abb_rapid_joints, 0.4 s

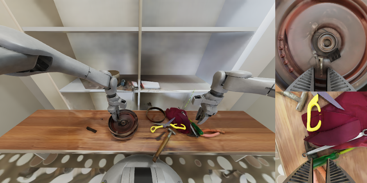R joints 39 -84 -98 -115 4 -45 78, 437 -408 122, 0 0 -100, 97 -24 0, 29. L joints -64 35 141 -99 -42 28 -46, 499 203 60, 0 0 -100, -98 22 0, 24. Base. Camera 41 27 633, 84 1 -55, 1 -100 0
T_ROB_R: MoveAbsJ [39.0,-84.1,-97.9,-114.9,4.4,-44.5,78.4], vmax, fine, tool0;
T_ROB_R: g_MoveTo 29.0;
T_ROB_L: MoveAbsJ [-63.6,34.8,140.7,-98.7,-41.8,28.4,-46.4], vmax, fine, tool0;
T_ROB_L: g_MoveTo 24.4;
Set_base [0.0,0.0,0.0];

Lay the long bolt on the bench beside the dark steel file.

T_ROB_R: g_MoveTo 29.5;
T_ROB_L: MoveAbsJ [-63.2,34.8,140.7,-98.7,-41.8,28.5,-46.0], vmax, fine, tool0;
T_ROB_L: g_MoveTo 25.7;
